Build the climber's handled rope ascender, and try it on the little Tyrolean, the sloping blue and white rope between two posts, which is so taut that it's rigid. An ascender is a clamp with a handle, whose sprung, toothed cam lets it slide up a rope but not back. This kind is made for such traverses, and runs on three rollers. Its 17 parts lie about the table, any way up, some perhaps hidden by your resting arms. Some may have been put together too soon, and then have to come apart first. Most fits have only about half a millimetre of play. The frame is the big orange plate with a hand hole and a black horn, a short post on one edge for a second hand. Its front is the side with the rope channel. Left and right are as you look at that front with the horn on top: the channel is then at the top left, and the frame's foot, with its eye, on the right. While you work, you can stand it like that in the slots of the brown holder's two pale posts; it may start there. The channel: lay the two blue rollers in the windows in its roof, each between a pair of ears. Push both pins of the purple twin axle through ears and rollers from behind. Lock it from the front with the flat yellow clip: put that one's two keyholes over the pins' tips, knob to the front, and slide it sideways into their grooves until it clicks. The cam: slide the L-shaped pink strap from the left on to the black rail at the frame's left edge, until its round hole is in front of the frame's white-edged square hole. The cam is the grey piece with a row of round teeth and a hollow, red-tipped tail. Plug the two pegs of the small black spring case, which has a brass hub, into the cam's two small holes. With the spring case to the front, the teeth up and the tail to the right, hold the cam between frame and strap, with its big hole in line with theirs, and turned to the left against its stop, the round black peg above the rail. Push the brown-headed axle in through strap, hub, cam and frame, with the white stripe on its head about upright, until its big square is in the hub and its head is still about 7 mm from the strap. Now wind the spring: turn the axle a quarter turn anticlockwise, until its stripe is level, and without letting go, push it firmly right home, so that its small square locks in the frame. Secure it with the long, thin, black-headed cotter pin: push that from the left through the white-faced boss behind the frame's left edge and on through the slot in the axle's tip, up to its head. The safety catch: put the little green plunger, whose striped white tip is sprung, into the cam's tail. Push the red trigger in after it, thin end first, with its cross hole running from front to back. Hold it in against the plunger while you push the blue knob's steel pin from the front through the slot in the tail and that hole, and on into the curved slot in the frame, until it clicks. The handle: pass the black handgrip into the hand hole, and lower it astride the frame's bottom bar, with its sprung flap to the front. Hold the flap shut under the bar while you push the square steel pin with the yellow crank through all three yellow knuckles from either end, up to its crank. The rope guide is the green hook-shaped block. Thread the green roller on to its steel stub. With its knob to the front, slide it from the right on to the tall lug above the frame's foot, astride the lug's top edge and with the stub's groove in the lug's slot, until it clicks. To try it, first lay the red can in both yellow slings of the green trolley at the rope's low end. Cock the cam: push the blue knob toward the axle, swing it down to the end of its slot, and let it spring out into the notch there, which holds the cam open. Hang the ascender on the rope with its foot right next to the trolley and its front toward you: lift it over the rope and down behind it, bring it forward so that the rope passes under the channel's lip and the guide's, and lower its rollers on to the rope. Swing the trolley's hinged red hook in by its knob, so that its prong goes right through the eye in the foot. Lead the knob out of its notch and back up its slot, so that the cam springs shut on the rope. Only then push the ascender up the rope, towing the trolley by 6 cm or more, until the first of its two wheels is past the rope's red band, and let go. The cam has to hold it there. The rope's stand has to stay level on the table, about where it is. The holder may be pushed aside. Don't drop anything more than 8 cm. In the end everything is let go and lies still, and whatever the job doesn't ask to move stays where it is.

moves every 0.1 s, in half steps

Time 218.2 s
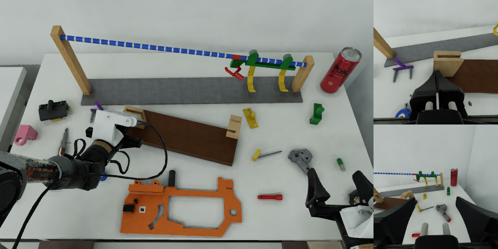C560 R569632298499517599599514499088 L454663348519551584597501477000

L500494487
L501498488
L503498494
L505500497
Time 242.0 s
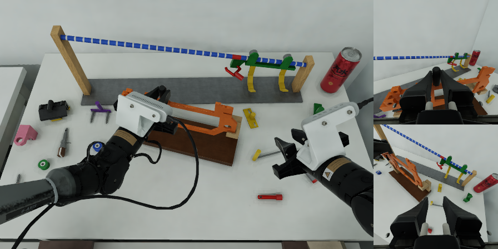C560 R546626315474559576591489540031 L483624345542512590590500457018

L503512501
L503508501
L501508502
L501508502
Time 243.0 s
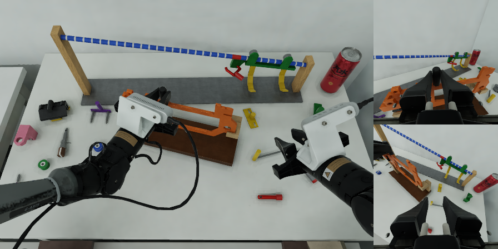C560 R546626315474559576591489540031 L483625345542512590590500457018

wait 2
L500500500498502501518
L500500500498502501518
L500502500498500501515
L504502498
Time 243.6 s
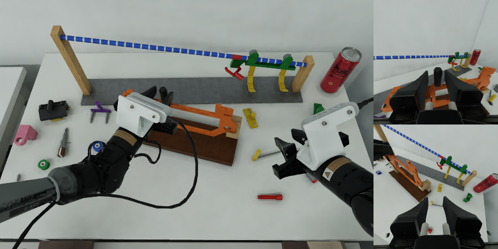C560 R546626315474559576591489540031 L483625345542512590590500457035

hold
hold
hold
L492510477496502502500
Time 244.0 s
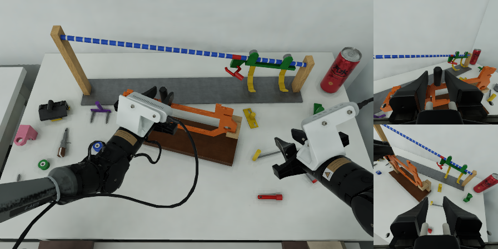C560 R546626315474559576591489540031 L483625345542513590590500457035

L482520457494502506500
L477520449492504506500
L477516449490504507500
L463514468487504509500
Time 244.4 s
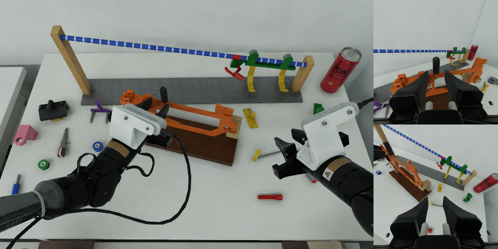C560 R546626315474559576591489540031 L480627338544518588589501455035

L448516482481504512500
L449516489483508523506
L461516482486512530506
L479530477489518544500
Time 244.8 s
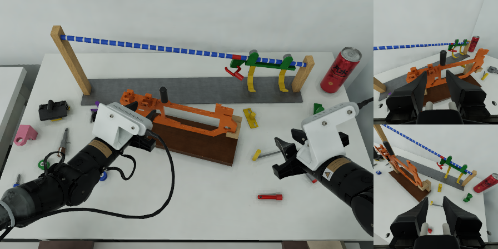C560 R546626315474559576591489540031 L473629336545530584587507451041

L490542476491522552500
L496552475490526557500
L497556472491528559500
L492560468488528563500
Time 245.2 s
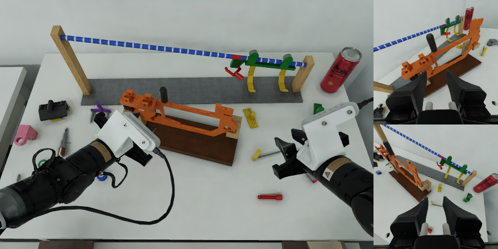C560 R546626315474559576591489540031 L473635331546546576575527439041

L487564466487528566500
L480564463486532568500
L478564458485536569500
L471564454483540570500
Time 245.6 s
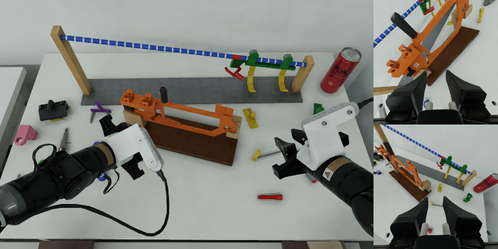C560 R546626315474559576591489540031 L471644325537567564544548424041

L468562452480540569500
L461558448478540570500
L452558448477540571500
L443554449476542574500
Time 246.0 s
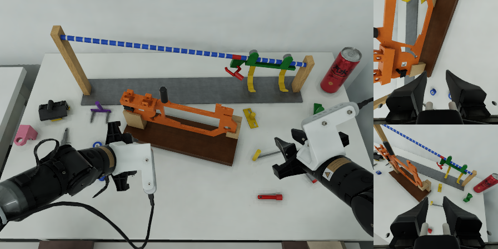C560 R546626315474559576591489540031 L467650319524582552506552415041

L436550448474542575500
L427542448472542576500
L420538447471542578500
L412530449469542578500
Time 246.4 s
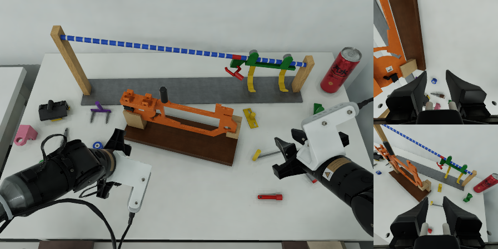C560 R546626315474559576591489540031 L460653313508591542473542414041

L408522449468542580500
L424520468474546570500
L441520483481548562500
L447540494483540550500
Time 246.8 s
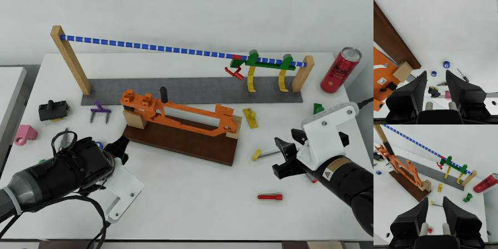C560 R546626315474559576591489540031 L453654310490593535440523424041

L441560495482530543500
L436564486481512537500
L432560479479500534500
L439542475483494527500
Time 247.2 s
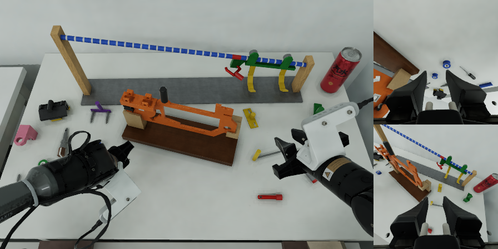C560 R546626315474559576591489540031 L450661312485593534427513433041

L447530476485494524500
L451522476487494523500
L453520475486494521500
L455518474486492521500
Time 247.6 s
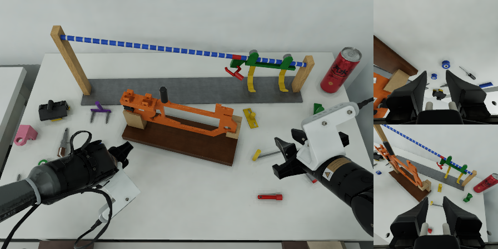C560 R546626315474559576591489540031 L449662312484593534427512433041

L455518474486494521500
L460514476488494520500
L467508481492494515500
L480504488496496509500
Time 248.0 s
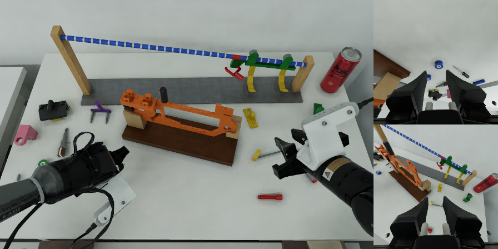C560 R546626315474559576591489540031 L446664310477593530427504431041

L487502493497496504500
L494500497
hold
hold
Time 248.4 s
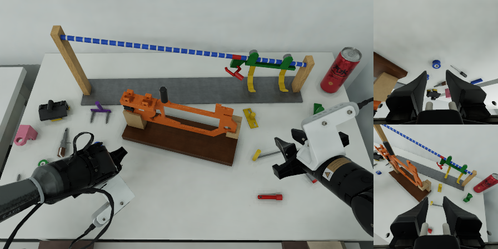C560 R546626315474559576591489540031 L444664309475592528428502430041

hold
hold
L506518511503504496500
L508532519505506493500
L510530519504506491500
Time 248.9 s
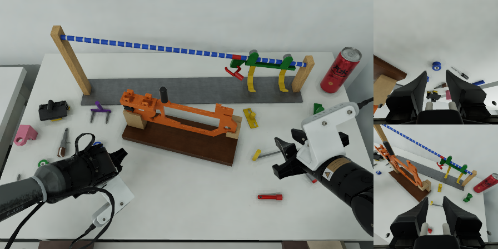C560 R546626315474559576591489540031 L444667310476593529428503431041

L503528519503504494500
L496526514502500499500
L494526510
L496522509
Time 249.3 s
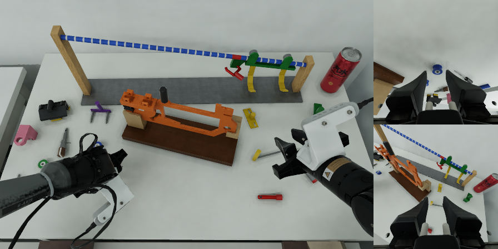C560 R546626315474559576591489540031 L442672311476593529428503431041

L498518508500500500500
L498516508
L497516506
L498514505
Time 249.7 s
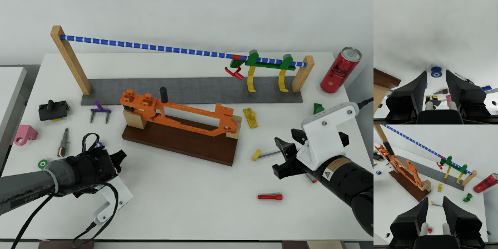C560 R546626315474559576591489540031 L441674312475593528428501431041

L498512505500500500500
L497510504
L500506504
L503502505
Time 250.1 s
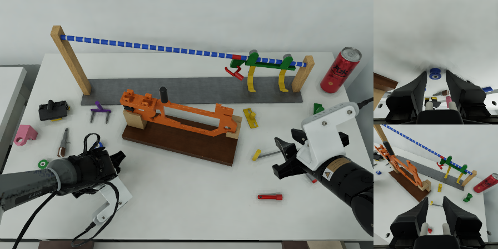C560 R546626315474559576591489540031 L440676312474593527428500430041

L505502504
L504500503
L504500503
L504500503
L504500503
hold
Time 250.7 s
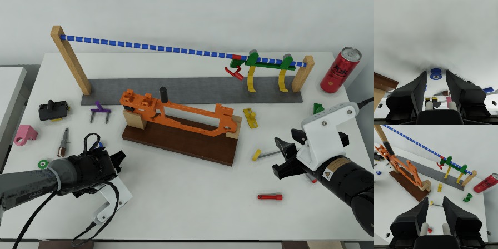C560 R546626315474559576591489540031 L440676312475593528428501431041

hold
hold
hold
L500500500501500502477
L500500500500500500477
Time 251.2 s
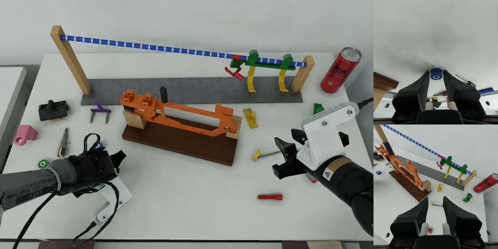C560 R546626315474559576591489540031 L440676312475593528428501431030

L500500500500500500488
L500500500498500501493
L502500499498500501493
L502500499500500500494
L500500500500500500504
L500500500500500500490
L493486495498498505490
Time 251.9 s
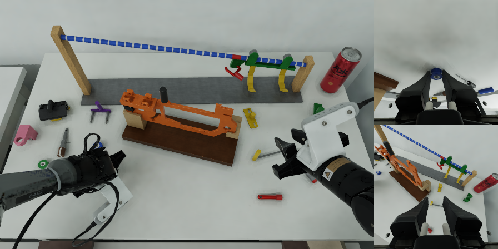C560 R546626315474559576591489540031 L440676312474593528428501430025

L484474491496494509504
L489462492497496506500
L500454500
L510456506503502496500
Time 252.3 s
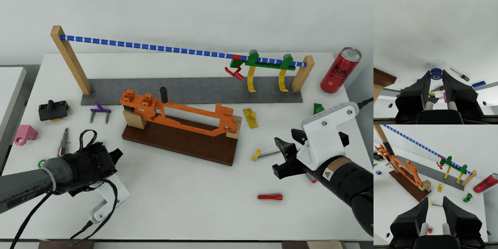C560 R546626315474559576591489540031 L439671311471592526430497429025

L514462509505504493500
L510474506503504494500
L506484503
L502490504
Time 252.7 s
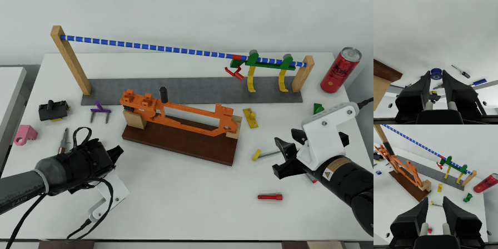C560 R546626315474559576591489540031 L440668312474593527428499431025

L502492504
L502492504
L502492504
L502494504
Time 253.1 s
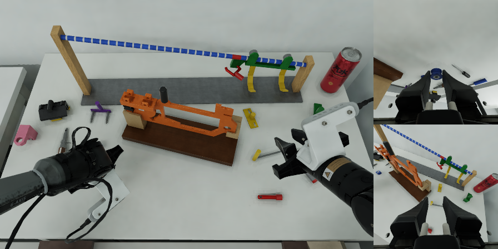C560 R546626315474559576591489540031 L440668312474593527428500431025

L502496504
hold
hold
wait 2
L505474497500498504500
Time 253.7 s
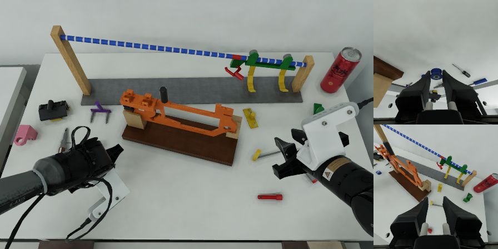C560 R546626315474559576591489540031 L440667312474593527428500431025

L511450494501496506500
L552422504509500491500
L593408514517506473500
L626410512522500443500
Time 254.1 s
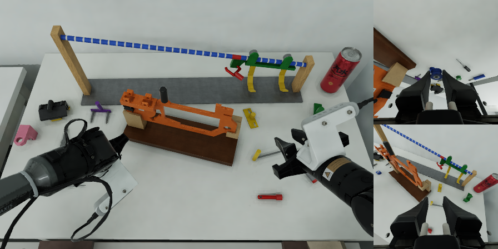C560 R546626315474559576591489540031 L447656314478592531429507430025

L642418507521490421500
L633432507516474410500
L626440515513464405500
L607442527509454405500
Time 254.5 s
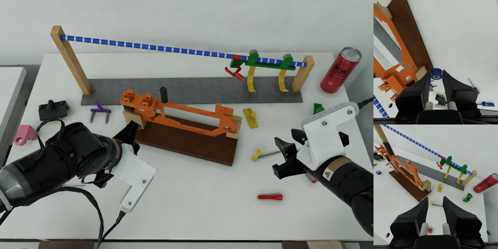C560 R546626315474559576591489540031 L466645314511592538447538425025

L594438536509448405500
L575434548508444408500
L562428558508440408500
L543422568509436409500
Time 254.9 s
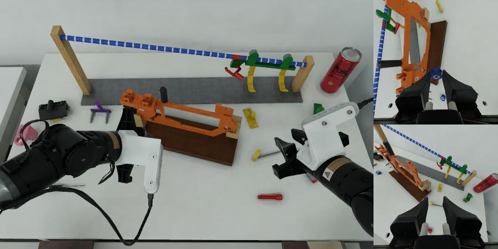C560 R546626315474559576591489540031 L477637319539579548498553415025

L527416576509432409500
L506414580511430413500
L492412583512430417500
L472410585514430420500
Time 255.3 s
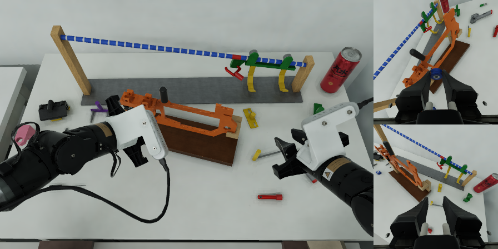C560 R546626315474559576591489540031 L478629329547562563546543422025

L459410585518428423500
L441416581518428427500
L428422579517428430500
L420430572518430436500
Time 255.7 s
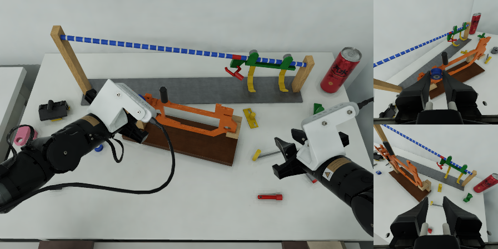C560 R546626315474559576591489540031 L470622339540547579581522446025

L415436565519432442500
L437466552516446458500
L456494541508458468500
L479516534502472483500
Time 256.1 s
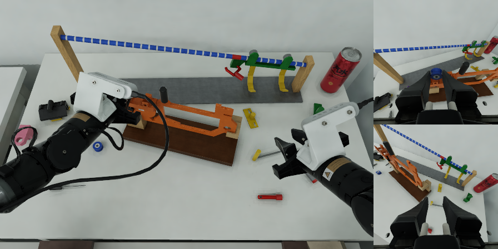C560 R546626315474559576591489540031 L462622344528540587595503468025

L495528525501484493500
L497510520505488497500
L492490520510490497500
L490476519513490500500
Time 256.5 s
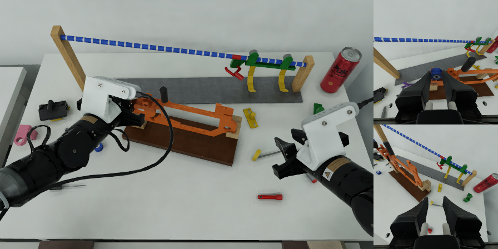C560 R546626315474559576591489540031 L463627345527544586595500470025

L491476516513492500500
L490476519513492500500
L490478519513492500490
L491478516513492500504
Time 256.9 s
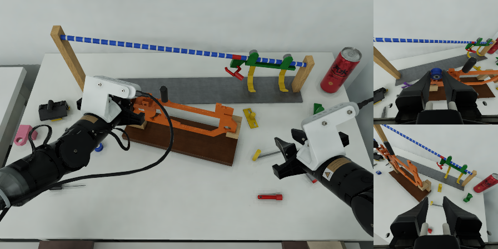C560 R546626315474559576591489540031 L462627346526543587596500472025

L491480514512494501500
L493482508509496500500
L496486505506498499500
L499490503
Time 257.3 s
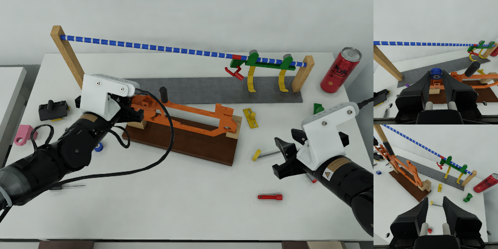C560 R546626315474559576591489540031 L461625347524540589596501474025

L501492502
L500494500
L500496500
hold
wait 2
